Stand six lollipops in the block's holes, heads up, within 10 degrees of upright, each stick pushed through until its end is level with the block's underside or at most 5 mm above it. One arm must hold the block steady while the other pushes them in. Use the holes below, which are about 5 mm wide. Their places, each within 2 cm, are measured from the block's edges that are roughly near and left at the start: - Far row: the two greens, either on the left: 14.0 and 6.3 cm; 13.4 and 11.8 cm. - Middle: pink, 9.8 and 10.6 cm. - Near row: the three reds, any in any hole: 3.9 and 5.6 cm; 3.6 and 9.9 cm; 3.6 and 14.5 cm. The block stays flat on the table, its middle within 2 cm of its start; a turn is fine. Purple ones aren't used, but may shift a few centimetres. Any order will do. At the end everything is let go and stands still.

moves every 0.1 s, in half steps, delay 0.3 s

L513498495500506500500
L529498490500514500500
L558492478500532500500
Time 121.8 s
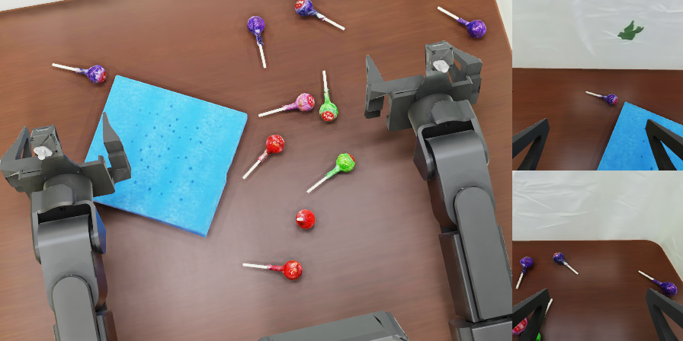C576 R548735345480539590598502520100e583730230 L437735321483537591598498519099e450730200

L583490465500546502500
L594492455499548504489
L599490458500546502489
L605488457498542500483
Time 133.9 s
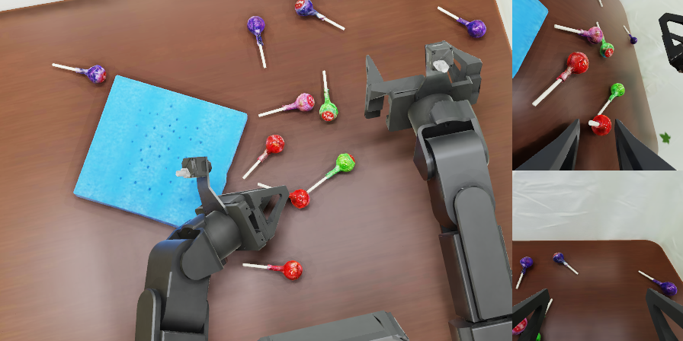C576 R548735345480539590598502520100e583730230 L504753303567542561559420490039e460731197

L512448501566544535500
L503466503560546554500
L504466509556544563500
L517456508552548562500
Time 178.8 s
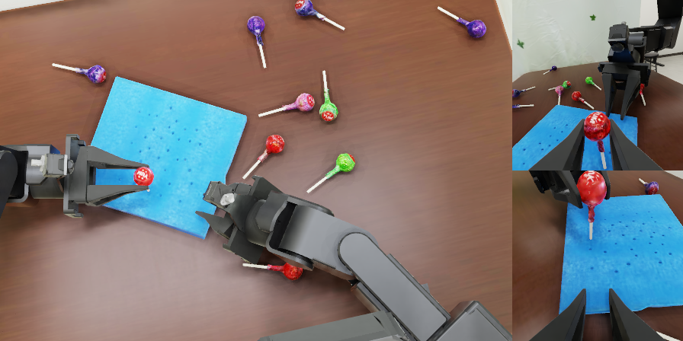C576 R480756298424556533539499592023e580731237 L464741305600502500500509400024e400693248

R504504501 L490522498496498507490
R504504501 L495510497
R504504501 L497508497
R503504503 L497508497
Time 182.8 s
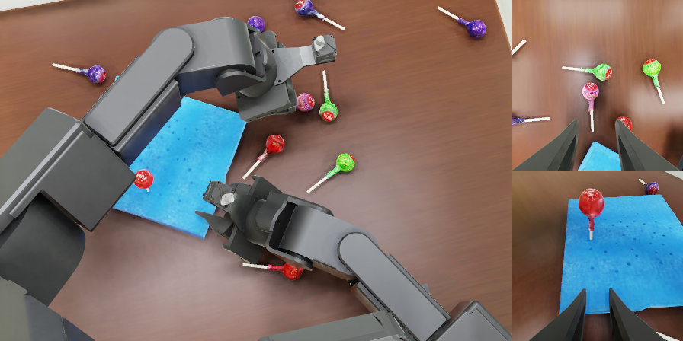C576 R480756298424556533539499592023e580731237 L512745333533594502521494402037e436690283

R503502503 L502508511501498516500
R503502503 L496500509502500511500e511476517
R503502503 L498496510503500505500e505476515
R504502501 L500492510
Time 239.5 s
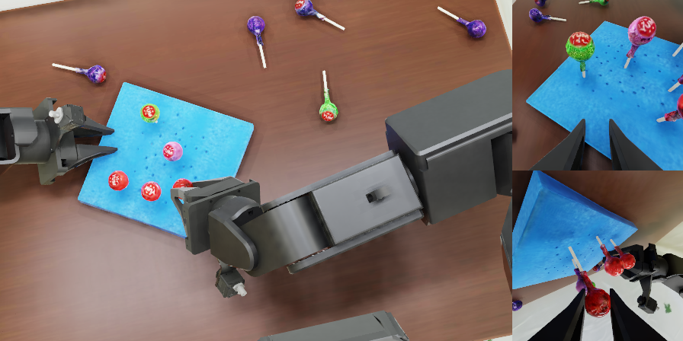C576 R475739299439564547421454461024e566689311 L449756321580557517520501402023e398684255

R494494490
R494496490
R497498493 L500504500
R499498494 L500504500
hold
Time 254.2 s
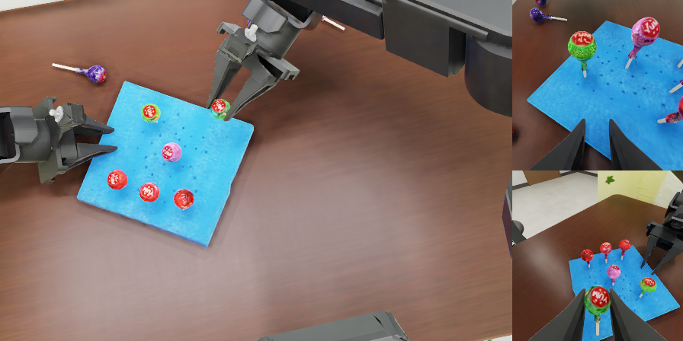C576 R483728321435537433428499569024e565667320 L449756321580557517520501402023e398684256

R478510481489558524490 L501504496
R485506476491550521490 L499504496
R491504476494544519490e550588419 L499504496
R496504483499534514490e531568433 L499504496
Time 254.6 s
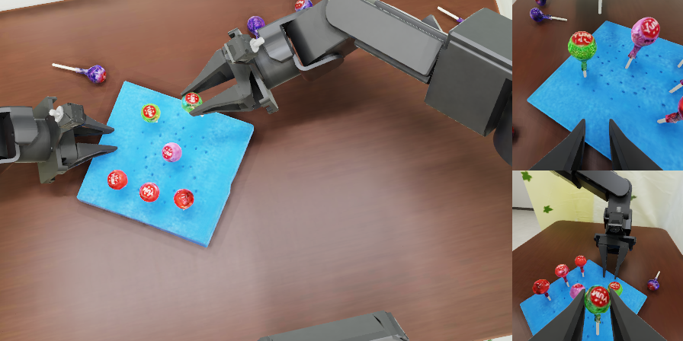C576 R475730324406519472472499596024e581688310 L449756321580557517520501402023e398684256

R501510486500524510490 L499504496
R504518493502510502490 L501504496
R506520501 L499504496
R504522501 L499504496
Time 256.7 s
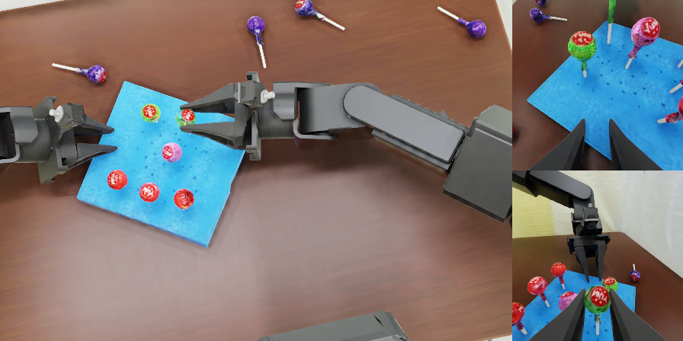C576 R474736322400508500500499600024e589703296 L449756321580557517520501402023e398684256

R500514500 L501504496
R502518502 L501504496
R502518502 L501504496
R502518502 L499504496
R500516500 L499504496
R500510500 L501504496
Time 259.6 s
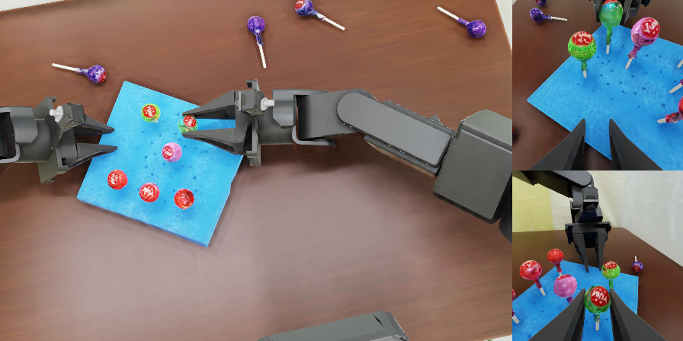C576 R474744322400508500500499600024e585705296 L449756321580557517520501402023e398684256

R500508498 L499504496
R500508498 L499504496
R500506498 L499504496
R500506498 L499504496
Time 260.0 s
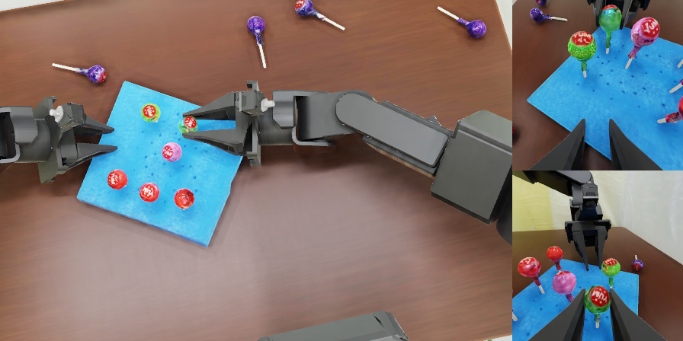C576 R474745322400507500500499600024e585705296 L449756321580557517520501402023e398684256

R500506498 L499504496
R500506498 L499504496
R500506498 L499504496
R500506498 L499504496
R500506498 L499504496
R500506498 L499504496
R500504498 L499504496
R502504498 L499504496
R502504498 L499504496
R502504498498500500516 L501504496
R502504498498500500516 L499504496
R502504498498500500514 L501504496
R499486504 L499504496
R496480509 L499504496
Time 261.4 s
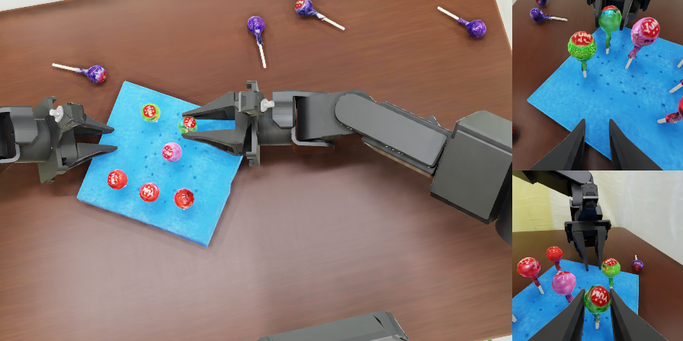C576 R475747322400509500500500600037e585705295 L449756321580557517520501402023e398684256

R496484507 L499504496
R499486506 L499504496
R503472505 L500500498
R507462504 L502496502
R503430503 L500488502
R507412508 L502480502
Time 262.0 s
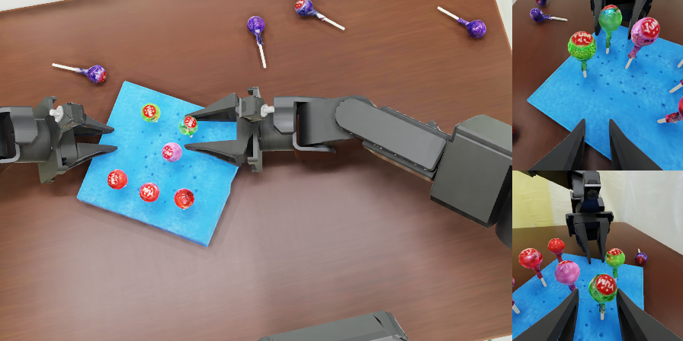C576 R474747321400510500500501600038e585705295 L449756321580557517520501402023e398684256

R499422506505500505500 L500474502
R491448502505500505500 L499468504
R495478497 L495448503
R498488498 L487432505505500495500
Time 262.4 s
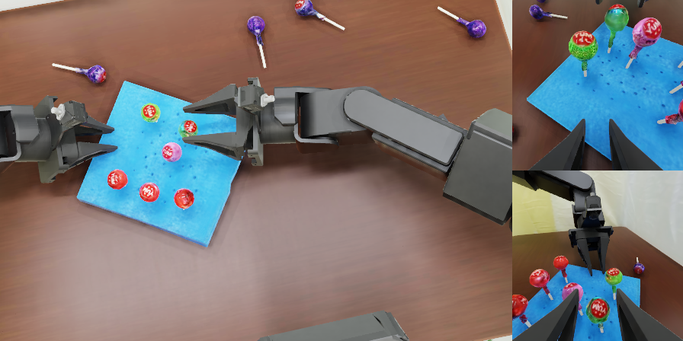C576 R475735322400510500500500600038e589704295 L450756321579559516521500402023e397683255

R500490500 L472426506507500495500
R502492502 L466430505507500497500
R500492502 L463434510509500498500
R502492502 L463440512509500498500
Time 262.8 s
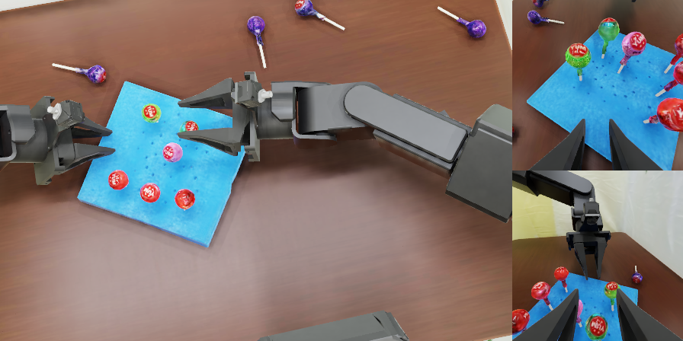C576 R474734321400509500500500600038e589703296 L448750318580559514520496402023e395681253

R500492500 L473456511506500499500
R500496500 L481468510508500500500
L491470512509502498500
L494472511506500499500
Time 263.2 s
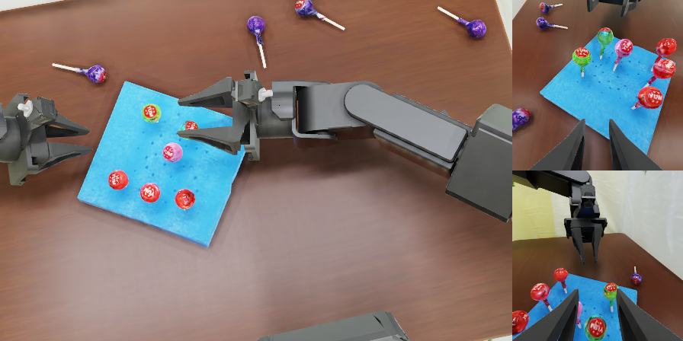C576 R474733321400509500500499600038e589703296 L442744318580559515520496402023e392678251

L495472513506500499500
L497470512507500495500
L496472511507500497500
L494480509
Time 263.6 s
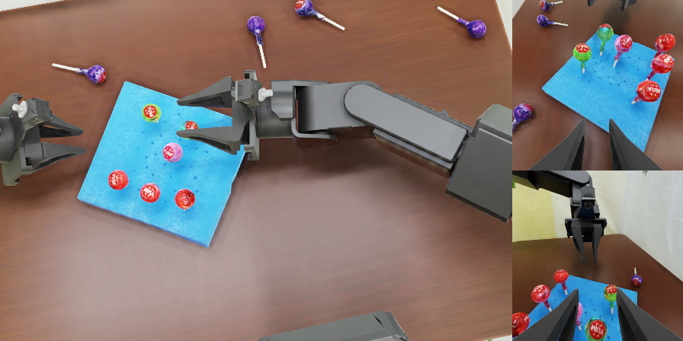C576 R474733321400508500500499600038e589703296 L442744318580559515520497402023e391677251

L497488505
L500494502
hold
hold
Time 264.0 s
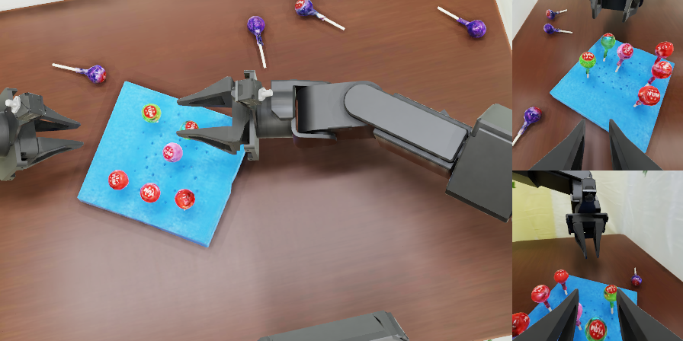C576 R474733321400508500500499600038e589703296 L441741319580557516520499402023e391676250

hold
hold
hold
hold
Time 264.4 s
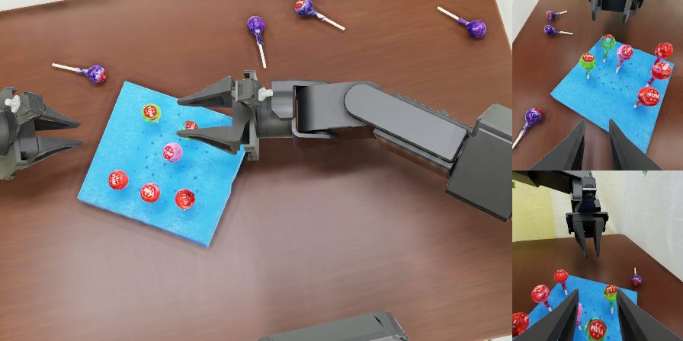C576 R474733321400508500500499600038e589703296 L441741319580557516520500402023e391676250

hold
hold
hold
hold
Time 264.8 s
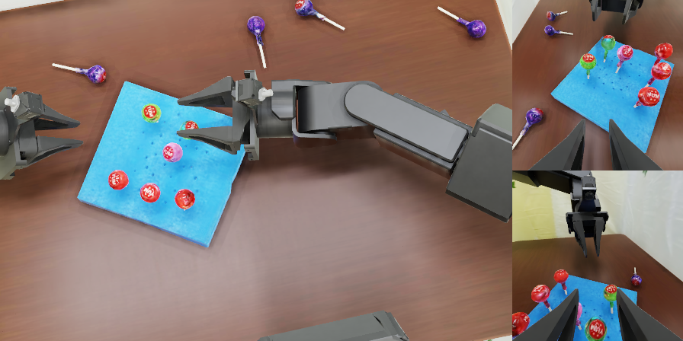C576 R474733321400508500500499600038e590703296 L441741319580557516520500402023e391676250

hold
hold
hold
hold
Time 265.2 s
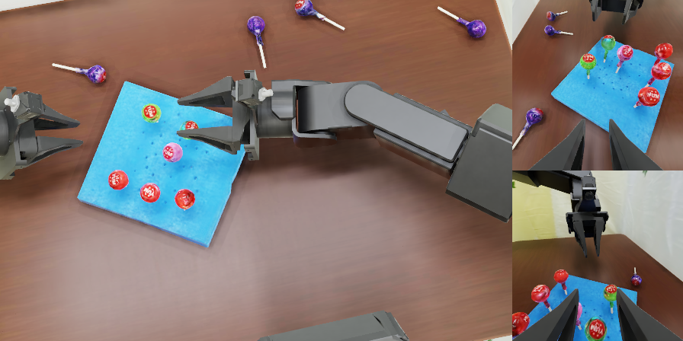C576 R474733321400508500500499600038e590703296 L441741319580557516520500402023e391676250

done
